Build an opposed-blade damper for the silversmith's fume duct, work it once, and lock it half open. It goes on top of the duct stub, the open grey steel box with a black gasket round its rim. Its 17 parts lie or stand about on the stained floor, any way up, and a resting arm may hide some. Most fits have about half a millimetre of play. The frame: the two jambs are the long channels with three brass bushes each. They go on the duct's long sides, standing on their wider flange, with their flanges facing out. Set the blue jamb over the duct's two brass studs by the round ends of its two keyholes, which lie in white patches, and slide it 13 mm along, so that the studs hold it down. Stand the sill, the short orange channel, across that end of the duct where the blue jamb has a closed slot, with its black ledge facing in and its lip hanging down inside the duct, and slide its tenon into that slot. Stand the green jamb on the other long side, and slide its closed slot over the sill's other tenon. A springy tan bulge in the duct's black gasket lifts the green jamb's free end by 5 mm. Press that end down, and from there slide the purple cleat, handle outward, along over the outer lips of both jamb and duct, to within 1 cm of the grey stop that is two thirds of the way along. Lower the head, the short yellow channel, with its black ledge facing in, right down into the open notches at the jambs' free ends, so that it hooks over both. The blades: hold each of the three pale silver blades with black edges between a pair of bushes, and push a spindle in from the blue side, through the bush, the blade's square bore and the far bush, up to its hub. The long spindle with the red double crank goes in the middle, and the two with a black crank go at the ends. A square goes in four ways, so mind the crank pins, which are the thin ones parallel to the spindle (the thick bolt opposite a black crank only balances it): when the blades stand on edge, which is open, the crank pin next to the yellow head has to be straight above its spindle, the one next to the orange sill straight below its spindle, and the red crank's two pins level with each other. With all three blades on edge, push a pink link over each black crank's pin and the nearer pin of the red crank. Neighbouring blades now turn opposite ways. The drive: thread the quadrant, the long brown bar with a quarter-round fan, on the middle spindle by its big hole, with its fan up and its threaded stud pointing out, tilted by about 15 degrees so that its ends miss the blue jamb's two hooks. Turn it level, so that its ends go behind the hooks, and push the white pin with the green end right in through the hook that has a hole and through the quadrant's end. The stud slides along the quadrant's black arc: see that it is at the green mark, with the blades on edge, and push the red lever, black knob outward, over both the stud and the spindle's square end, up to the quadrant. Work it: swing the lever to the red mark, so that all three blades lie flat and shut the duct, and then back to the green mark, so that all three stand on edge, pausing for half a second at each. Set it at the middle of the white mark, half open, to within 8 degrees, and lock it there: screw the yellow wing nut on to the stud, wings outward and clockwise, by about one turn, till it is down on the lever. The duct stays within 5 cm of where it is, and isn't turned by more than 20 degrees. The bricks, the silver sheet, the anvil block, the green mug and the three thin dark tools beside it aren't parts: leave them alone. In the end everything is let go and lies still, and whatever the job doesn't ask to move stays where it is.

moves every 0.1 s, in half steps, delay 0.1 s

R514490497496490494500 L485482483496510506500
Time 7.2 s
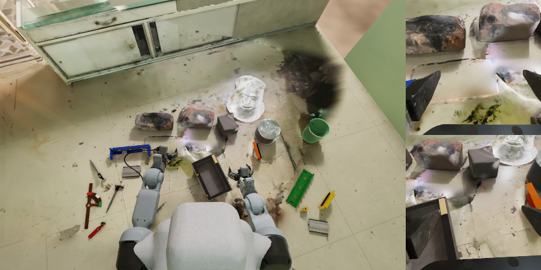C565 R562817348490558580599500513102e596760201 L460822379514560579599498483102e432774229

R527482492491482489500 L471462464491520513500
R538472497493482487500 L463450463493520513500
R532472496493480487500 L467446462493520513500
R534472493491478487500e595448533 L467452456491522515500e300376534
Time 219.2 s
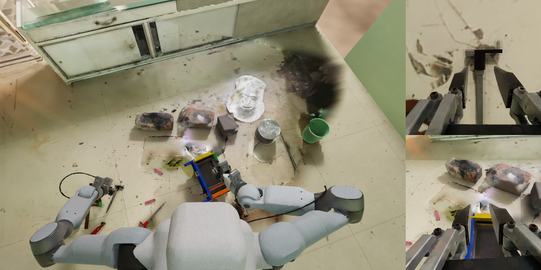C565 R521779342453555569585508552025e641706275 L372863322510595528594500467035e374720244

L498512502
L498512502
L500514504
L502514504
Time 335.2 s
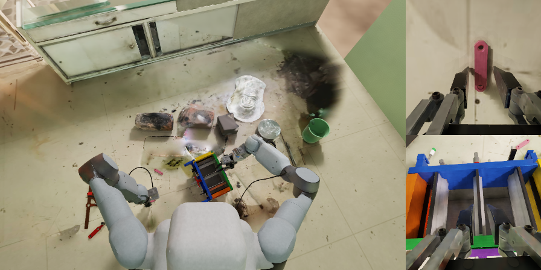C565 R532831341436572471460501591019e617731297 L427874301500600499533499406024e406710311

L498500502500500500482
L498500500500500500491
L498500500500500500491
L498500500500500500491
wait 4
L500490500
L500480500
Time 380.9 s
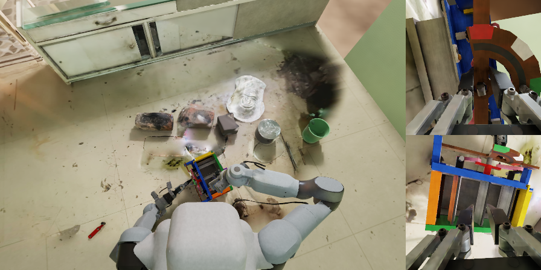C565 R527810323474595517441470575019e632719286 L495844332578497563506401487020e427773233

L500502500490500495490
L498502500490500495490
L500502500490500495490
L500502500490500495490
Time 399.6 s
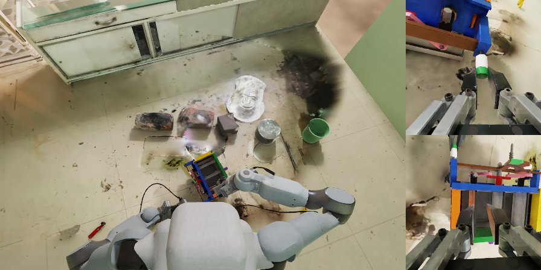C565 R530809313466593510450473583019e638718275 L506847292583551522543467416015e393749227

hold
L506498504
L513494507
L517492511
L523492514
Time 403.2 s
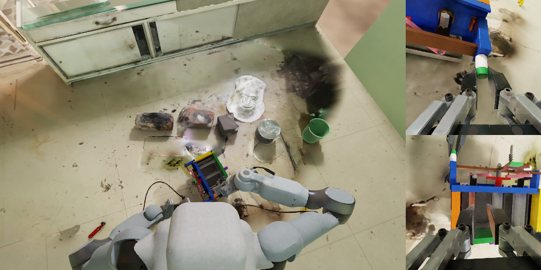C565 R530809313466593510450473583019e638718275 L510846293582554520543467416015e394751228

L513492507
L500500500500500500490
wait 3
L498502498
L494506494
L489510491
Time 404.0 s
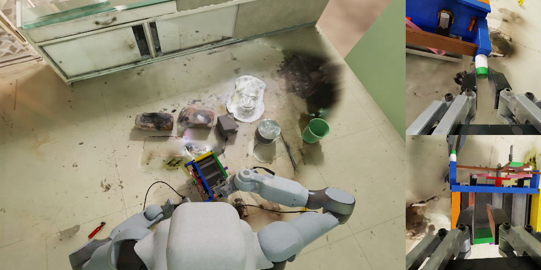C565 R530809313466593510450473583019e638718275 L510846293582553520542467416015e394751229

L489510491
L491510491
L491510493
L491510493
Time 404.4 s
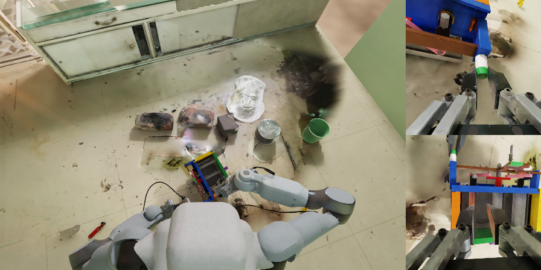C565 R530809313466593510450473583019e638718275 L510846293583553521542467416015e394751228

L491508493
L493508492
L493508492
L493508492
L493508492
L498504496500500502524
L502500500500500500524
L502500500500500500520
L498502500500500500506
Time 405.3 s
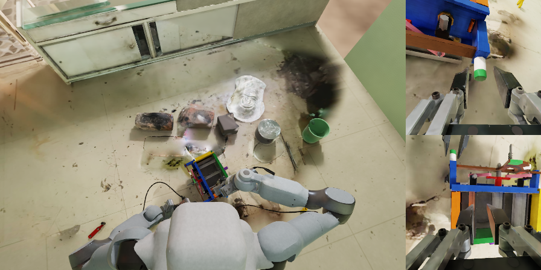C565 R530809313466593510450473583019e638718275 L510846293583552521542467416037e394751228

L492500499
L484498495
L467490489
L459482485
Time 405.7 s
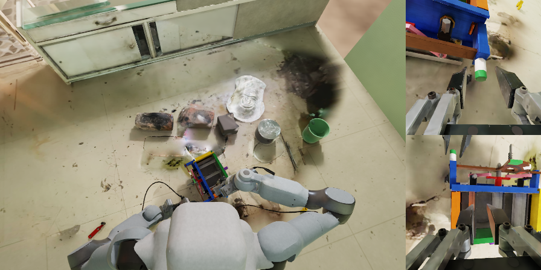C565 R530809313466593510450473583019e638718275 L507843293583551521542467415038e392748228

L469444488
L487406493
L502384498
L504382496
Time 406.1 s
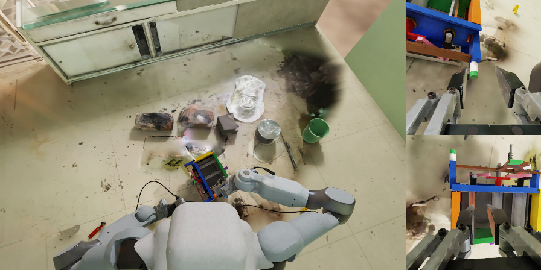C565 R530809313466593510450473583019e638718275 L503828292583552521543467416038e384738228

L502430494
L502476494
L498506494
L496510498
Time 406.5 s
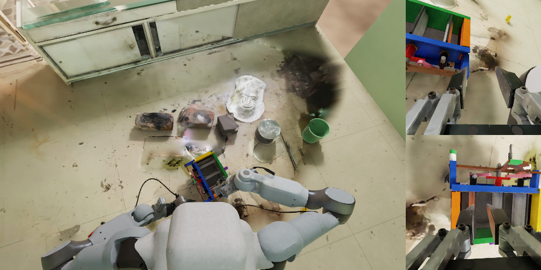C565 R530809313466593510450473583019e638718275 L504818291583551521542467415038e380731228

L494510498
L496508498
L496506498
L498504498
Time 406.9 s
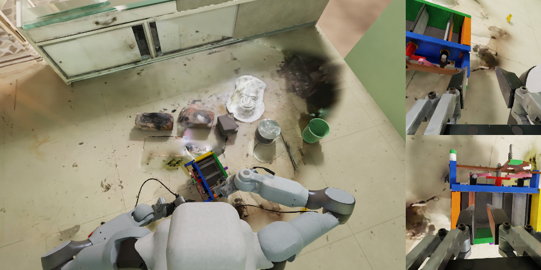C565 R530809313466593510450473583019e638718275 L504818291583552521542467416038e380730228

hold
L467528494495498510500e496490498
L382596477486496531500e485466491
L263666450474494558500e475436486
L318620460481496542500e481452489
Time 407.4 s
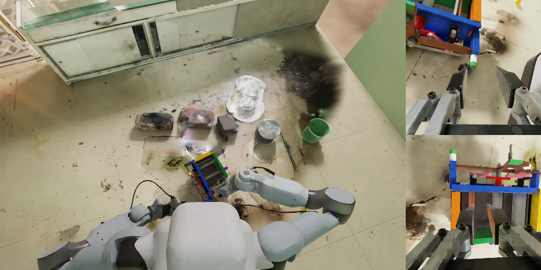C565 R530809313466593510450473583019e638718275 L481836286570570517551469420038e378725227

L255616443476494552500e480438496
L134624406464494577500e472412504
L210590428473496560500e479432508
L208540432474498558500e483436519
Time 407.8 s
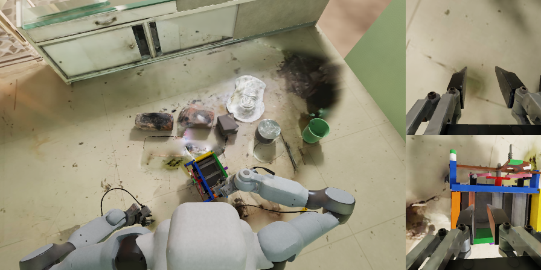C565 R530809313466593510450473583019e638718275 L425858273535594503564479426038e373711228

L139506418467500571500e481424534
L221496449478500554500e486442529
L279470469483498543500e492458531
L285454467481500544500e493460535
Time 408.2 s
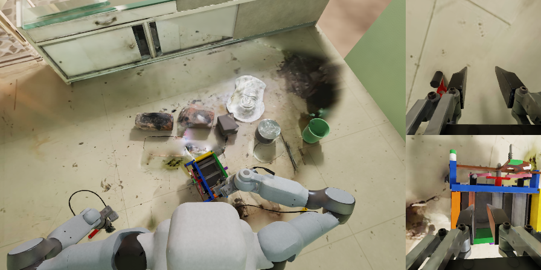C565 R530809313466593510450473583019e638718275 L373857261499599487570491429038e370700233

L310454487487502539500e495466535
L427480496495500514500e497488514
L487496493
hold
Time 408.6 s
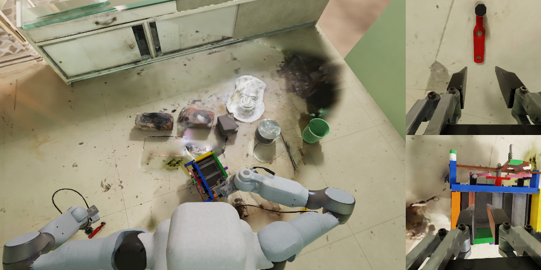C565 R530809313466593510450473583019e638718275 L348852259482597481571499429038e370696237

hold
L502500504
L502500504
hold
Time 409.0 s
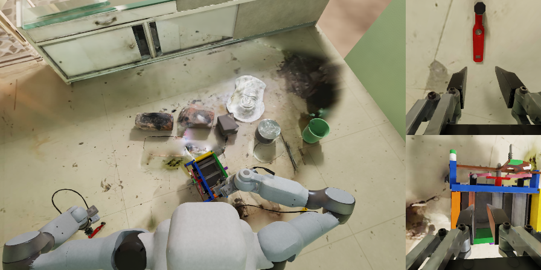C565 R530809313466593510450473583019e638718275 L348852259482597481571499429038e370696237

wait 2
L500506500
L500512500
L500516498
L498516498
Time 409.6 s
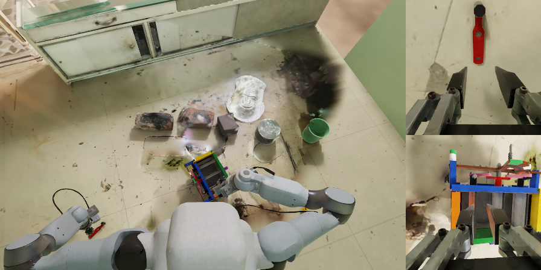C565 R530809313466593510450473583019e638718275 L349853259482597481570499429038e370699234

L498516498
L498516498
L498516498
L498514498
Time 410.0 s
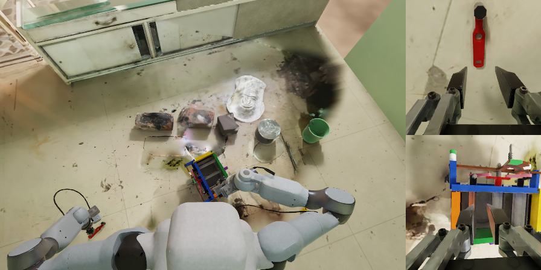C565 R530809313466593510450473583019e638718275 L349856259482597481570499429038e371704231

L498516496
L498516496
L498516496
L498516498
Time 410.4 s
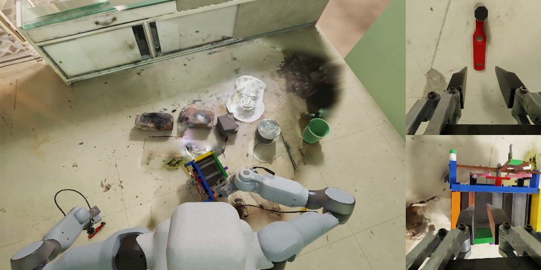C565 R530809313466593510450473583019e638718275 L348859259482597481570499429038e372707229

L500516498e502516504
L500516496e502516504
L498510498
L498512498
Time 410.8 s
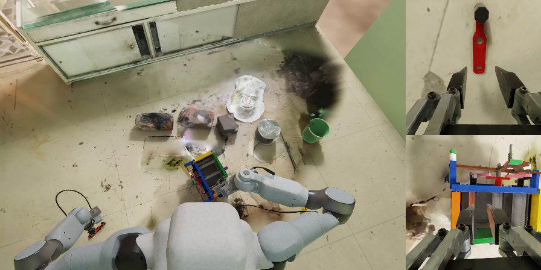C565 R530809313466593510450473583019e638718275 L348862259482597481570499429038e373710229

L500516496
L500518496498498500500
L500516498
L498516500
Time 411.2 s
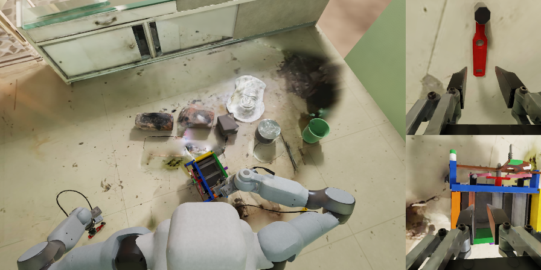C565 R530809313466593510450473583019e638718275 L348865259482596481571499429038e373714228

L498516496
L500516496
L500516496
L500516496
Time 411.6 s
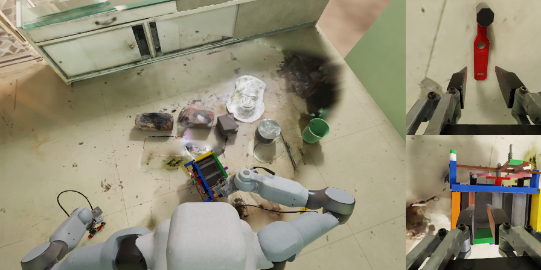C565 R530809313466593510450473583019e638718275 L348867259482596481571499429038e375717228

L500516496
L500516496
L500516496e502510506
L498516494e502510506
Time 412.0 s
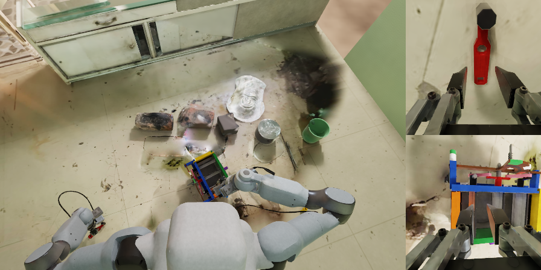C565 R530809313466593510450473583019e638718275 L348870258482596480571499429038e375720228

L496516496
L496510498
L500512496
L498514496
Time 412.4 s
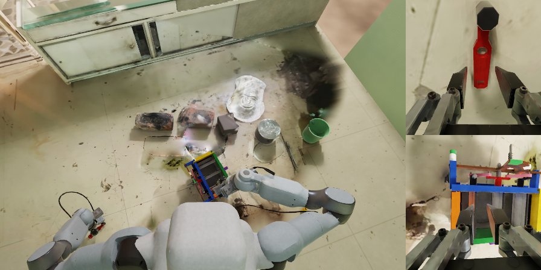C565 R530809313466593510450473583019e638718275 L347872258482596481571499429038e376722228

L500512496
L500506496
hold
hold
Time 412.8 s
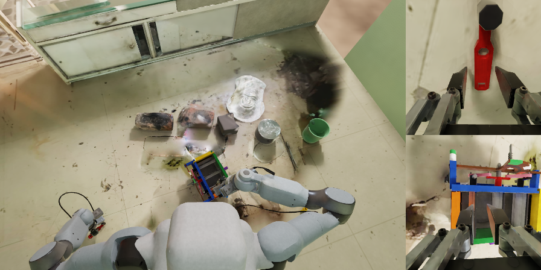C565 R530809313466593510450473583019e638718275 L346874257482596480571499429038e377723228

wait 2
L502502498500500500471
L502500500500500500471
L500500500500500500479
L500500500500500500488
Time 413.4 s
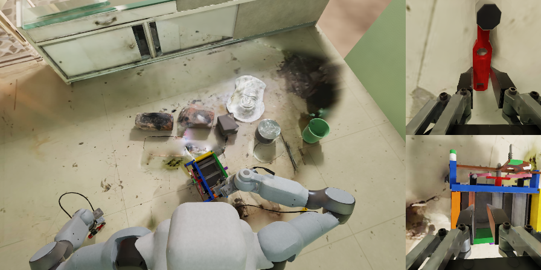C565 R530809313466593510450473583019e638718275 L347874257482596480571499430022e377723228

L500500500500500500488
L500500500500500500488
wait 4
L500490500
L500480500
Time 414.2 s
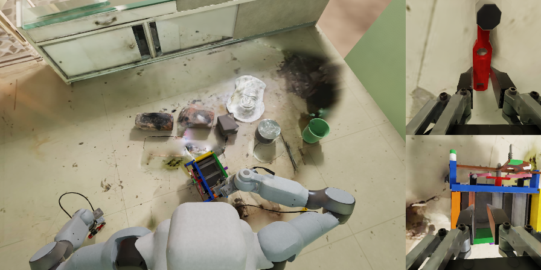C565 R530809313466593510450473583019e638718275 L347873257483596480571498430022e376721228

L496460502
L498446504
L498436504
L502434502
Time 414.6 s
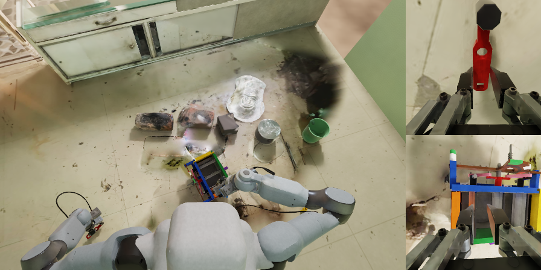C565 R530809313466593510450473583019e638718275 L347864257483597480572499430022e373713229

L500458500
L502486500
L504500498
hold
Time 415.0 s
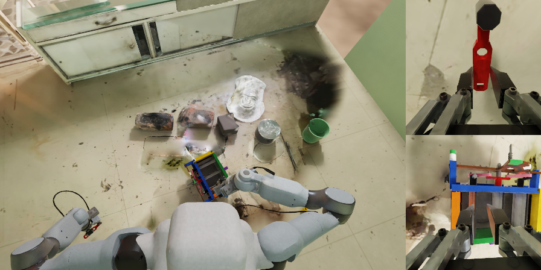C565 R530809313466593510450473583019e639718274 L347859257482596480571499430022e371704232

hold
R500506498512498505500 L525492512506500494490
R498510498527498510500 L552484524511502487490
R501516484529498510500 L562478529511506485490
R498516480529496512500 L564480525511506483490
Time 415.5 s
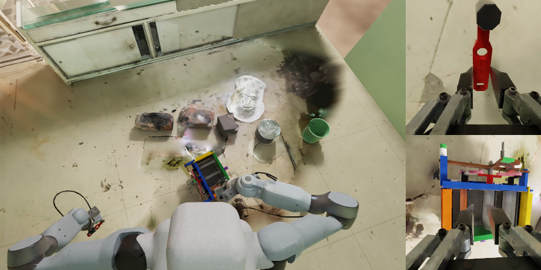C565 R530810315461589525452457576019e641717268 L355856261489598487570498429022e370698237

R499516482529496512500 L564482523511504483490
R501518482527496512500 L562480521509506485490
R499516484527498512500 L564480519509506485490
R503520486529498510500 L566480517509506483490
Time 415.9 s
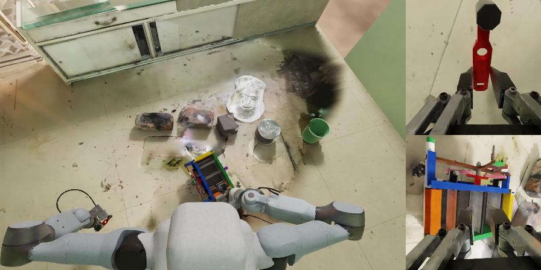C565 R528812314452576543455436562019e644715260 L368852268501600496568497427022e370689249

R505522488527498510500 L563480515509504483490
R507522487525498508500 L562480525511504485490
R509516491512500503500 L562480525513504485490
R505512492 L564480525513504483490
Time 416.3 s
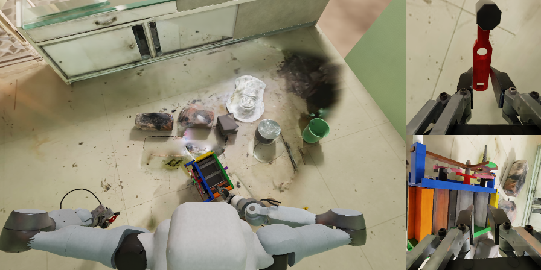C565 R529815312447565554458424550019e644716256 L381848273512599504565495425022e371684257

R500502500 L562480525511504483490
Re501506488 L562480529511504483490
Re501506488 L562478529511502485490
L562478527511502485490
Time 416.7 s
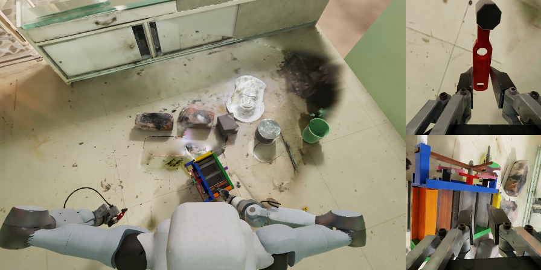C565 R529815312447565554458424550019e644717255 L393844278524596511563493423022e371682258

L564478527513504483490
L562480529513504483490
L562480527513504485490
L564480527513504483490
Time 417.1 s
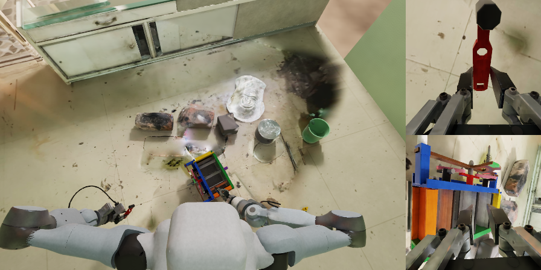C565 R529815312447565554458424550019e644717255 L406840283535592519560493420022e371681258

L566480527511504483490
L564480529511504483490
L567478533513502483490
L564478529513502483490
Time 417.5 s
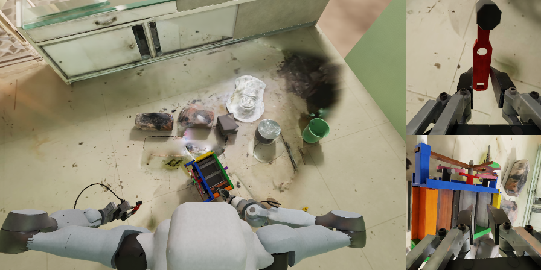C565 R529815312447565554458424550019e644717254 L419836289546585525557493418022e370683254

Re501504488 L566478529513504483490
Re501506486 L567478531513504483490
L567478531513504483490
L565476531513504483490
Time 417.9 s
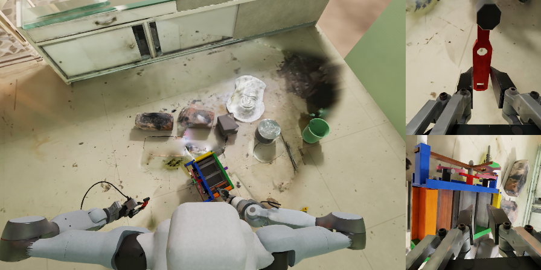C565 R529815312447565554458424550019e644718253 L432832294556577530554493416022e370689248

L563476533513502483490
L565476533513502483490
L565476531513502483490
L563476533513504483490
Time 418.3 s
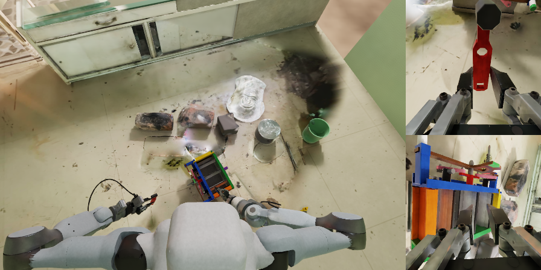C565 R529815312447565554458424550019e644718253 L445828299565567535552494415022e370697239

L563478533513504483490e513566439
L559478536515502485490e516568443
L559478534513502485490
L561476533513502483490
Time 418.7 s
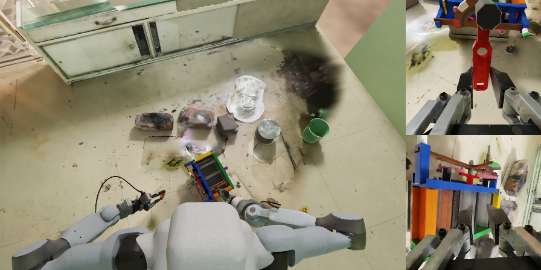C565 R529815312447565554458424550019e644718252 L458823305574556539549496413022e373710229

L561478533513502483490
Re499504488 L560480529513502483490
Re501506486 L561480531513504483490
L560480529513504483490
